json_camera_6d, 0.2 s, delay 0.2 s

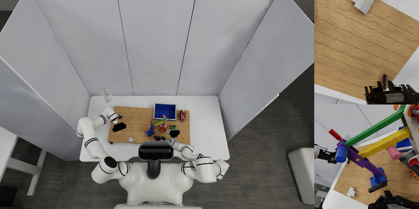R -14 247 1416, -64 -14 75, 76 4 65, 0. L -322 116 1477, -11 16 98, -92 35 -16, 22. Camera 1510, 2 -48 -87
{"right": {"position": [-0.014, 0.247, 1.416], "rotation": [0.122, -0.990, -0.076, 0.757, 0.043, 0.651], "gripper": 0.000}, "left": {"position": [-0.322, 0.116, 1.477], "rotation": [0.374, 0.921, -0.108, -0.921, 0.355, -0.162], "gripper": 0.022}}

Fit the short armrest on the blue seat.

{"right": {"position": [-0.014, 0.247, 1.416], "rotation": [0.120, -0.990, -0.078, 0.757, 0.040, 0.652], "gripper": 0.000}, "left": {"position": [-0.330, 0.120, 1.487], "rotation": [0.364, 0.925, -0.105, -0.921, 0.341, -0.189], "gripper": 0.021}}
